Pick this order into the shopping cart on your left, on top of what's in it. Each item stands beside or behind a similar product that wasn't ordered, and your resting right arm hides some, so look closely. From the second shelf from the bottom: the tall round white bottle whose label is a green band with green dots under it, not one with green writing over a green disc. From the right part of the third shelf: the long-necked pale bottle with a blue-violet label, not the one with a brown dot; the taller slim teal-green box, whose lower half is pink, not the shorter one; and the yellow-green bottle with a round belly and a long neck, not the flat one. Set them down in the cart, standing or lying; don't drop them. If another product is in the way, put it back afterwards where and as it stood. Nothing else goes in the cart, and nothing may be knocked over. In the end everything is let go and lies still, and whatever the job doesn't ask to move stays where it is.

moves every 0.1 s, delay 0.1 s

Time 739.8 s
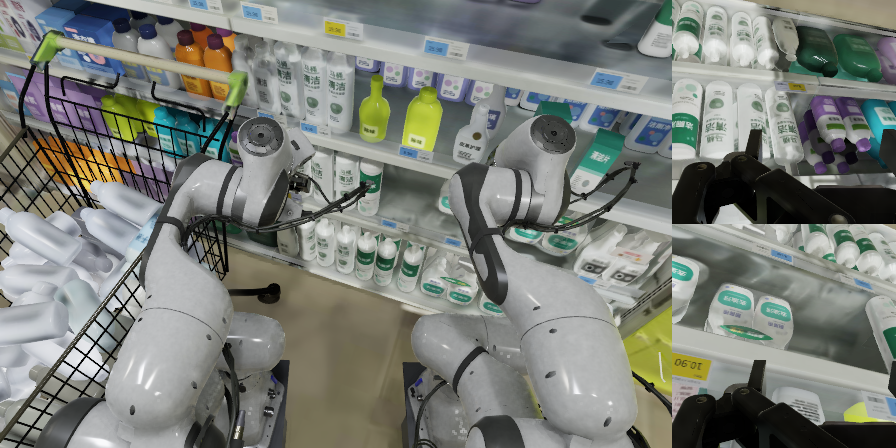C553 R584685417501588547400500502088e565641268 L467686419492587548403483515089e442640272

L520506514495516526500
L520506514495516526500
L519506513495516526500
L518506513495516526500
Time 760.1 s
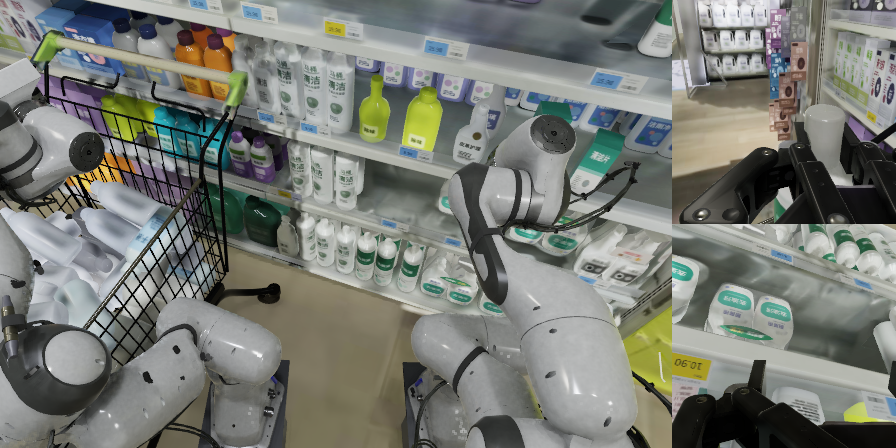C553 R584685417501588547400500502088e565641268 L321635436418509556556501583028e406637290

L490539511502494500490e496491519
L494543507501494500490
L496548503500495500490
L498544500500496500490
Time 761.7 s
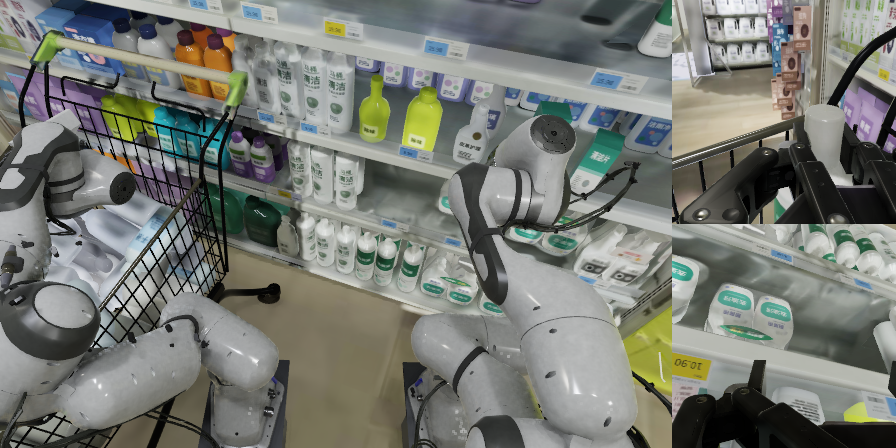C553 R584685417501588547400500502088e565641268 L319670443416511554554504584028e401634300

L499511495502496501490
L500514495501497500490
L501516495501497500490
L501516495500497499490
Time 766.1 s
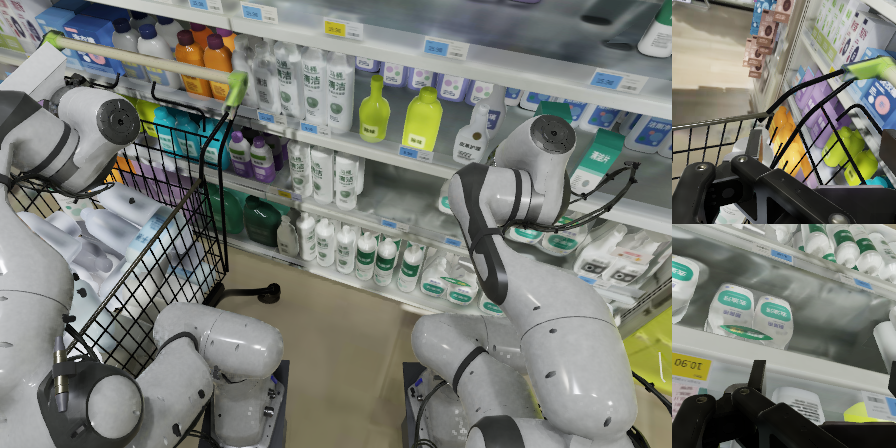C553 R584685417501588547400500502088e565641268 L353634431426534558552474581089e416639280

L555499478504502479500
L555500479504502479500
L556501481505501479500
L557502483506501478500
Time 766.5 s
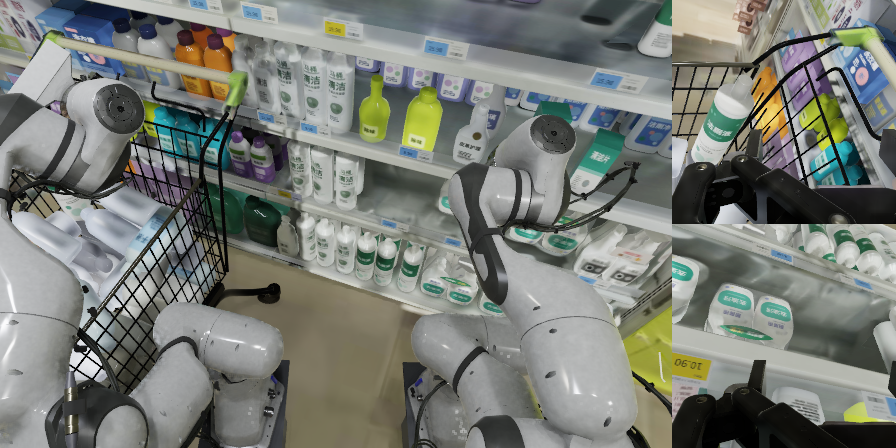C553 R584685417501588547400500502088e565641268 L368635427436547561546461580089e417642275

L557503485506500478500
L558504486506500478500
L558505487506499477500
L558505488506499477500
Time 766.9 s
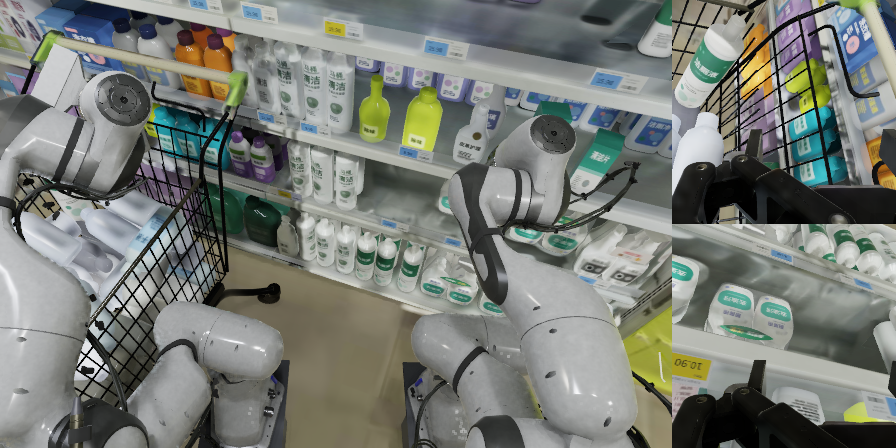C553 R584685417501588547400500502088e565641268 L382637425446556563536448578089e416645273

L557505488506498477500
L557506489507498478500
L557506490507497478500
L557507490507497478500
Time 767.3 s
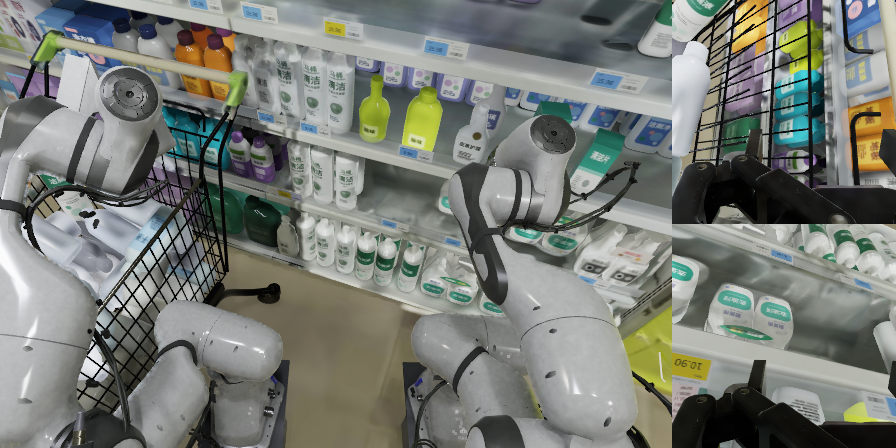C553 R584685417501588547400500502088e565641268 L397639424458564565522438575089e415647272

L557507491506497478500
L557507492506496478500
L557507493506496478500
L557508494506496478500
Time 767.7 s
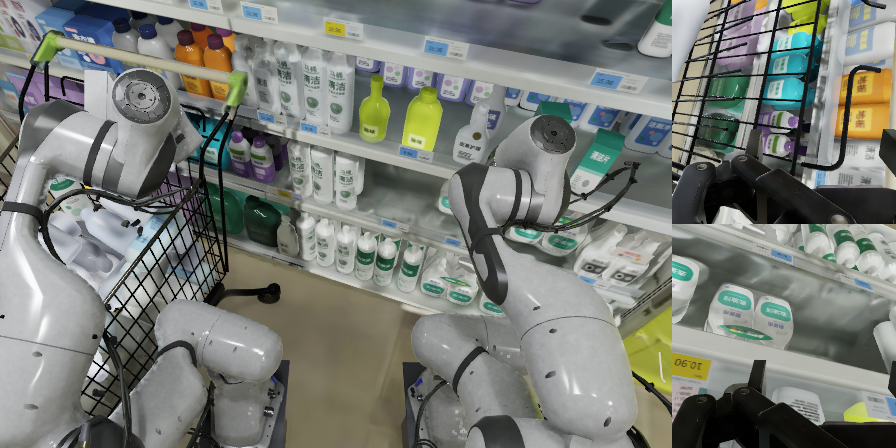C553 R584685417501588547400500502088e565641268 L412642424469568567506432573089e415647272

L557508495507495478500
L557507497507495478500
L557506499508495478500
L557506501509495478500
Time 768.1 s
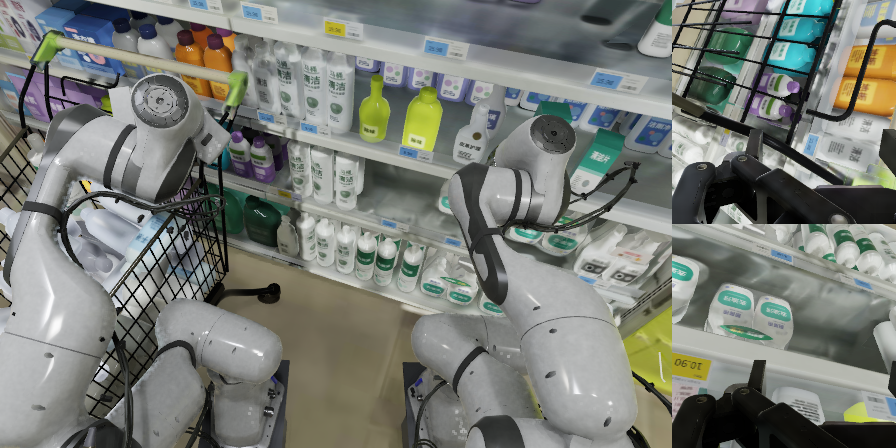C553 R584685417501588547400500502088e565641268 L427646423479571567488430570089e414648272

L557506502509495477500
L557507503509494477500
L556507503509494477500e513502492
L556508504509494478500
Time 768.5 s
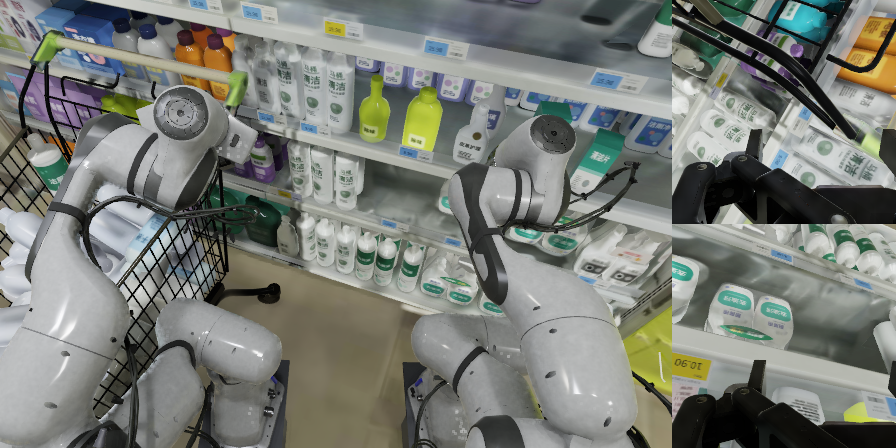C553 R584685417501588547400500502088e565641268 L442650425489570571470430565089e414647272

L555508506508493478500
L552508507508492478500
L551508510508491478500
L550509512508491478500
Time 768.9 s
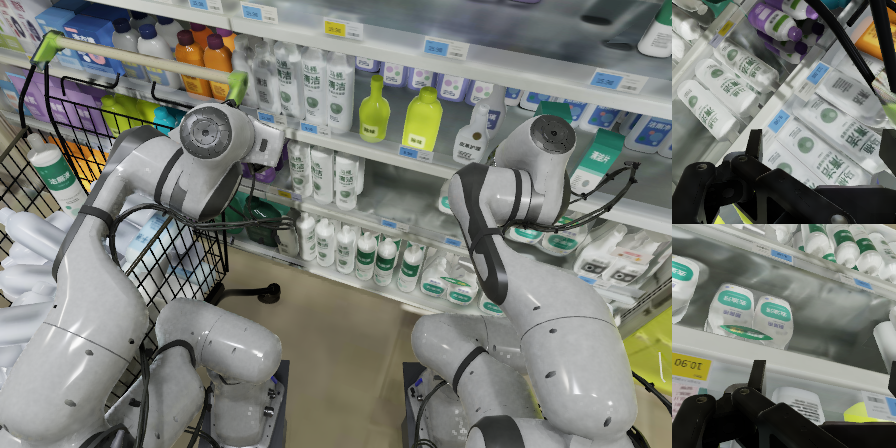C553 R584685417501588547400500502088e565641268 L457654426499567574453434559089e416647272

L549509513507491478500
L548510515507491478500
L547510516507490478500
L547510517507490478500
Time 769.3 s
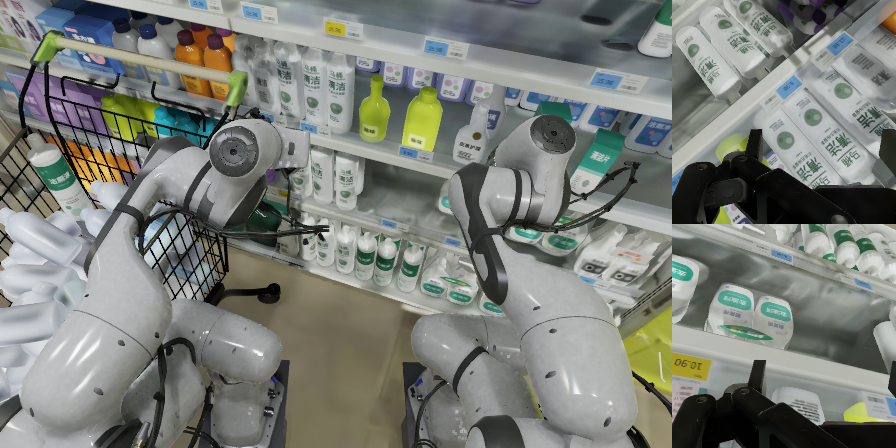C553 R584685417501588547400500502088e565641268 L472658429506562578437442551089e420643273

L546510518507490478500
L545511520507490478500
L544511521506490478500
L543512523506490478500
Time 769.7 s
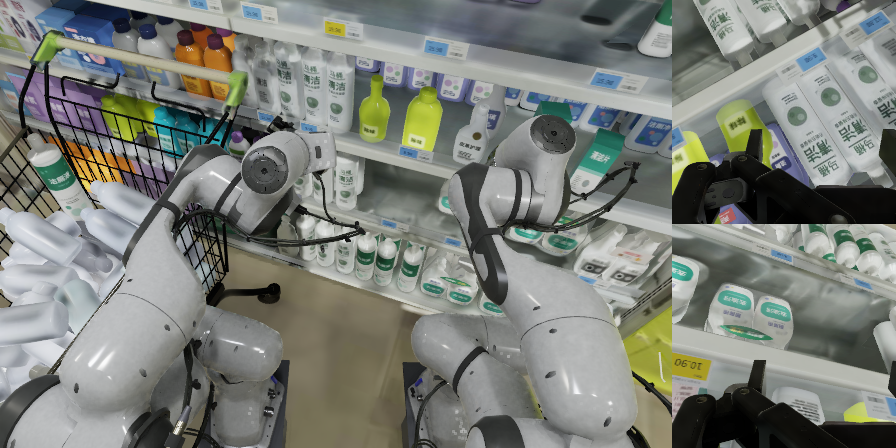C553 R584685417501588547400500502088e565641268 L486662433511556582423453543089e428638276

L543511524505491478500
L542512526505491478500
L541512527505491478500
L540512530504491478500
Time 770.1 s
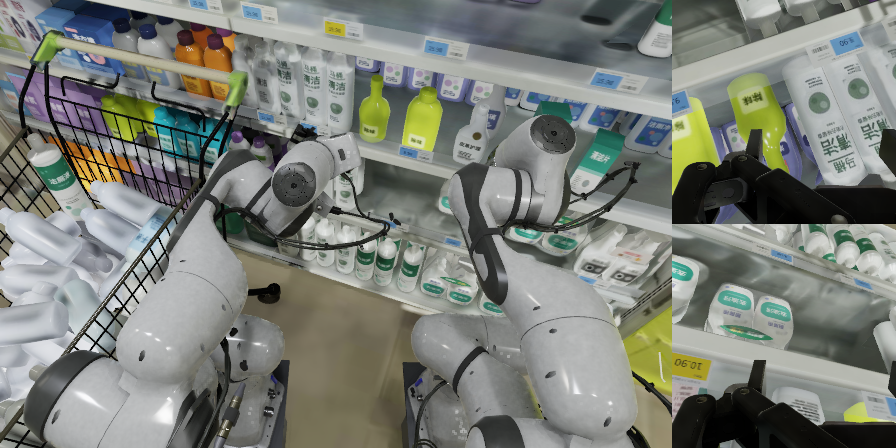C553 R584685417501588547400500502088e565641268 L499667438515550585412467535089e441632281

L539511533504492479500
L539509535504492479500
L538509538503493480500
L536509540503493481500
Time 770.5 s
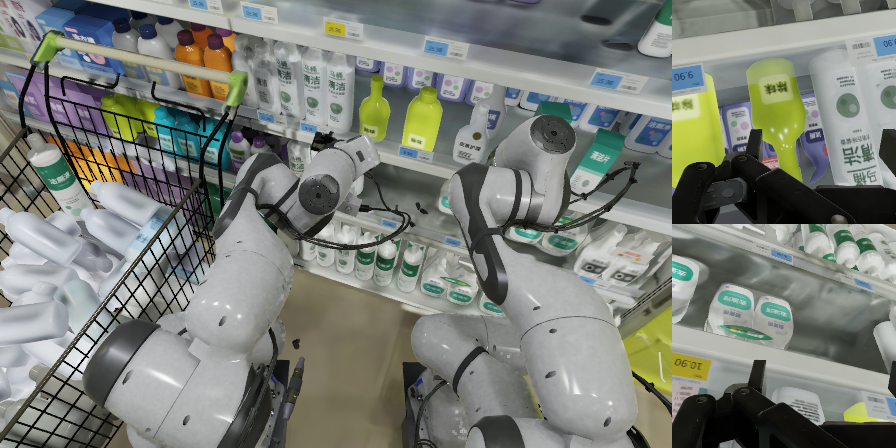C553 R584685417501588547400500502088e565641268 L510673445518545587406482528089e457628288

L525503532502495485500
L520502532502496488500
L517500530503497489500
L516501530503497490500
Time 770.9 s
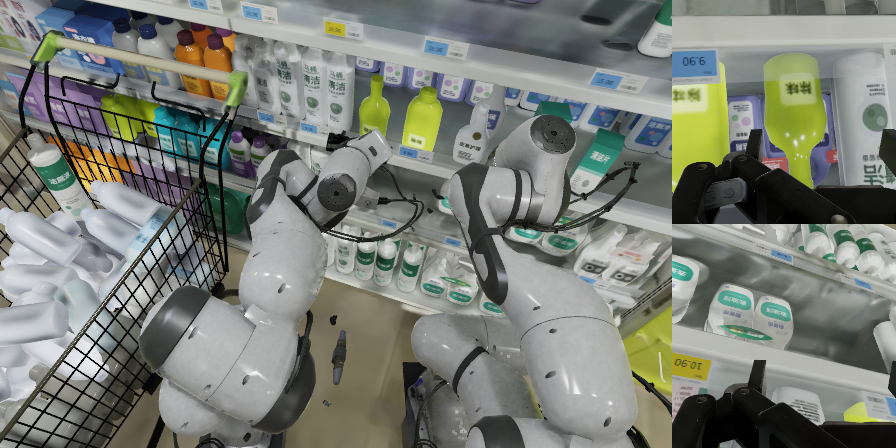C553 R584685417501588547400500502088e565641268 L518677452519543588403492524089e469626297

L512500526503497491500
L508499524502497493500
L506497521502498494500
L505496519502498495500
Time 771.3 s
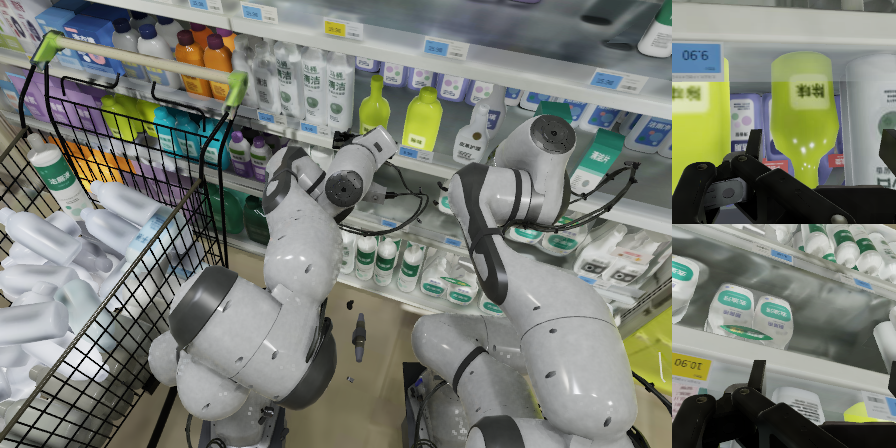C553 R584685417501588547400500502088e565641268 L521680458519542589403496523089e475626304

L504496518503499495500
L504497518503499495500
L503497517503499495500
L502497517502498495500
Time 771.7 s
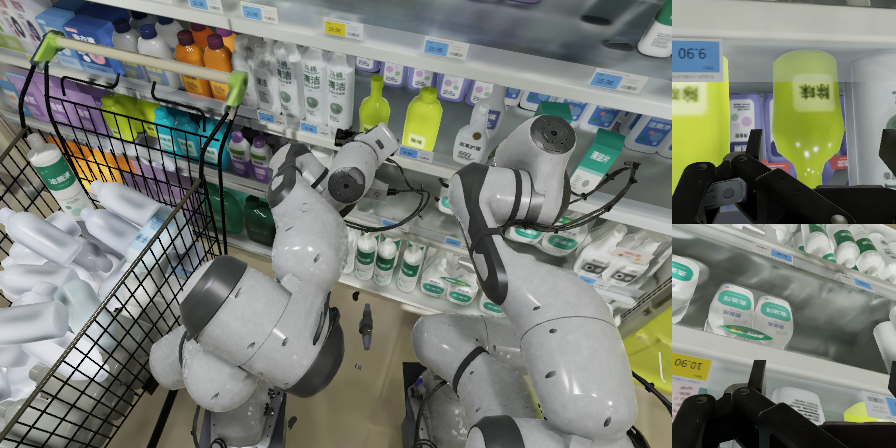C553 R584685417501588547400500502088e565641268 L522681461519542589403496523089e478626307

L502496515502498495500
L502494512502499495500
L501494510502499495500
L501494508502499495500
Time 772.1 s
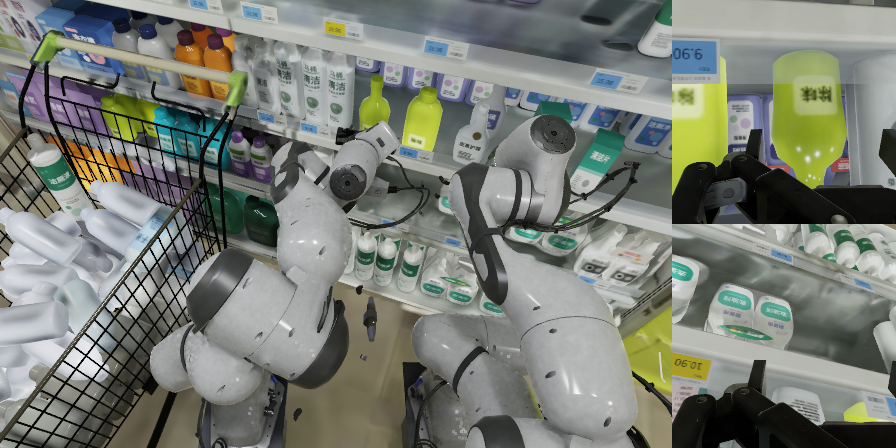C553 R584685417501588547400500502088e565641268 L523681463519542589403496523089e479626310

L500494508503499495500
L500493507503499495500
L499494507503498496500
L499494507502498496500
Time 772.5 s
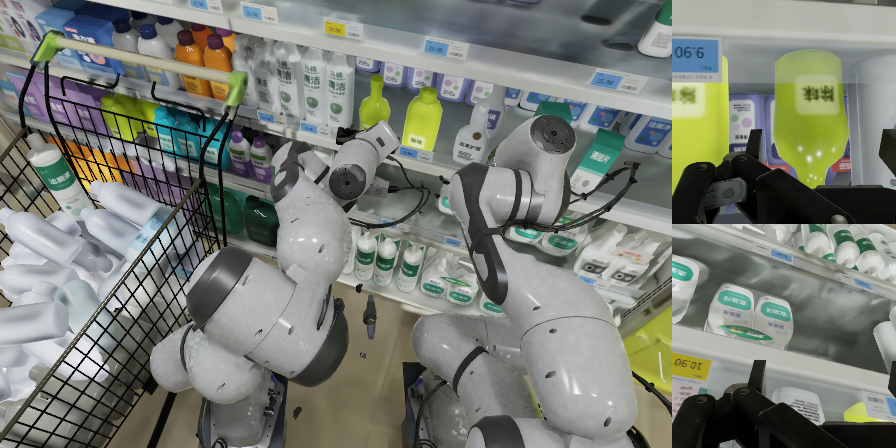C553 R584685417501588547400500502088e565641268 L523681463520542589403497523089e479626310

L499494507502498496500
L499493507502498496500
L499494507502498496500
L498494507502498496500
L498494507502498496500
L498494507502498496500
L500497515502498496500
L501500523502498496500
L503502528502499496500
L504503531502499496500
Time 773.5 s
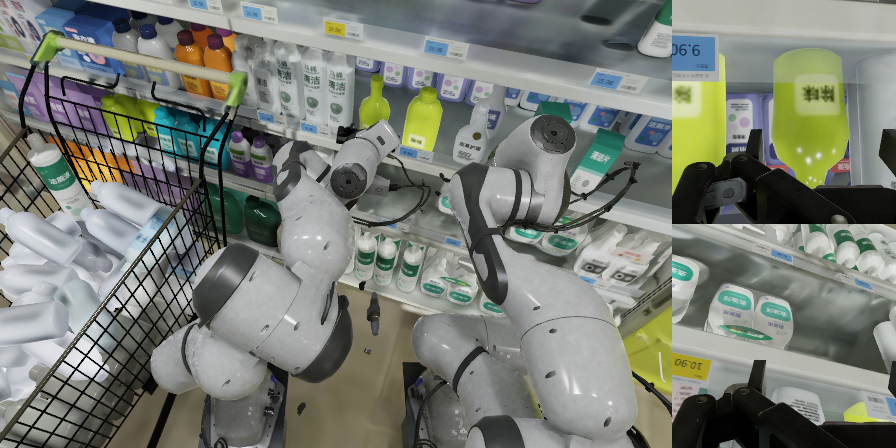C553 R584685417501588547400500502088e565641268 L523682466519541589402497522089e481626312

L505504530502500496500
L506504529502500496500
L506504528501500497500
L507503528501500497500
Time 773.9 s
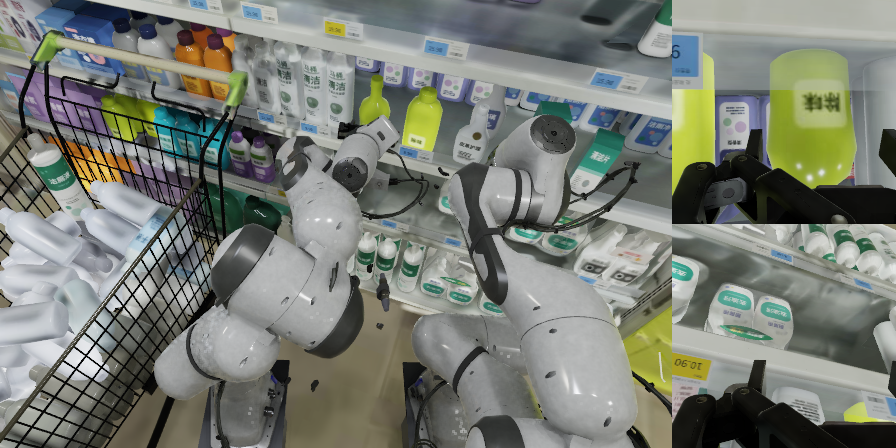C553 R584685417501588547400500502088e565641268 L524685473519541589402497522089e485627320

L507502526502500497500
L506501524502500497500
L504500519502500497500
L503499516502500496500
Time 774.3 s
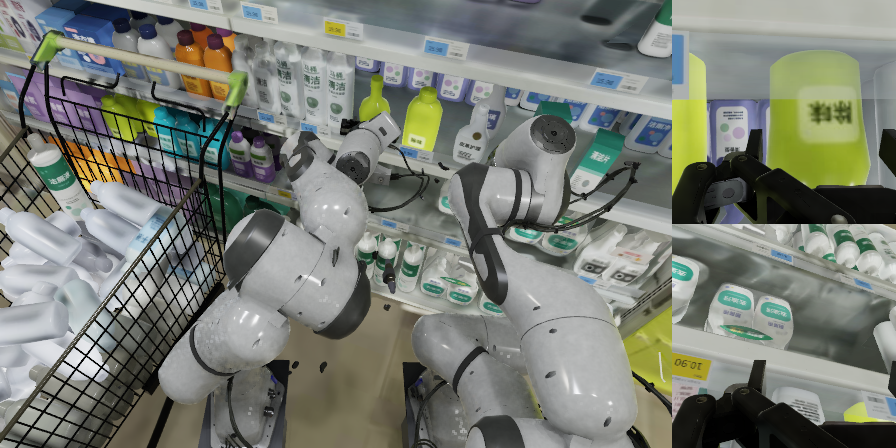C553 R584685417501588547400500502088e565641268 L526687479519541589402497522089e488628327

L503499514502500496500
L503499514501500497500
L503499514501500497500
L503499514501500497500
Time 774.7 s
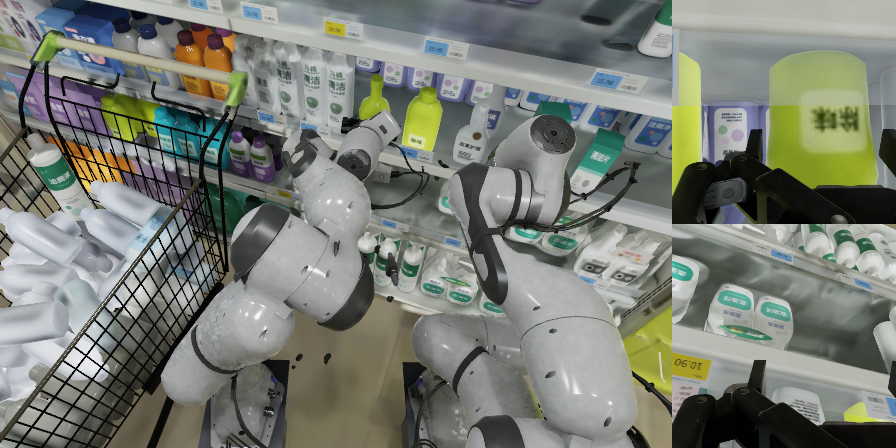C553 R584685417501588547400500502088e565641268 L526688482519541589402497522089e489629330

L503499514501500497500
L502499512501500497500
L501498509501500497500
L501497507501500497500
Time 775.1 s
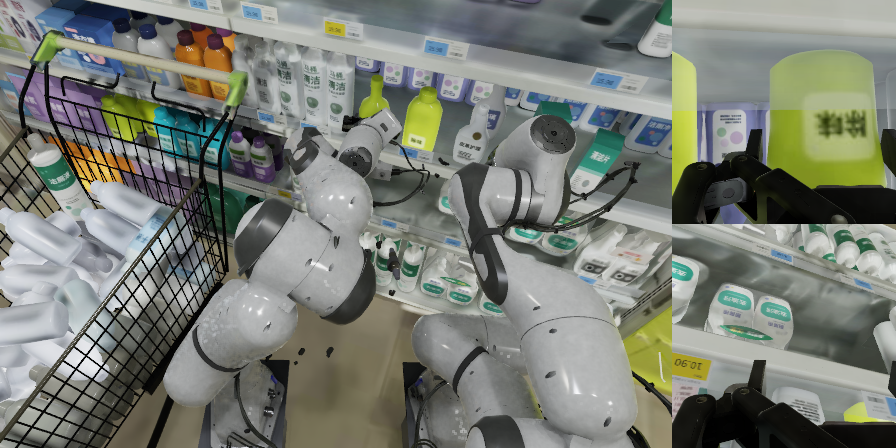C553 R584685417501588547400500502088e565641268 L527689485519541589402497522089e490629333

L501496505501500497500
L501496505501500497500
L501497504501500497500
L500497504501500497500
L500497504501500497500
L500497504501500497500
L500497504501500497500
L500497504501500497500
